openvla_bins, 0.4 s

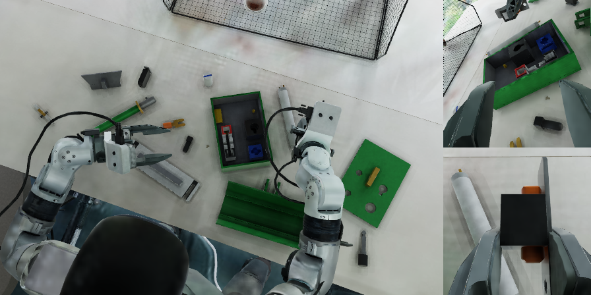R 186 -50 875, 14 -54 83, 96 27 1, 29. L -108 -8 801, 96 -9 26, 2 96 27, 43. Camera 889, -1 -28 -96

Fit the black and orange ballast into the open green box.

71 156 106 139 66 64 51 165 148 114 203 98 195 132
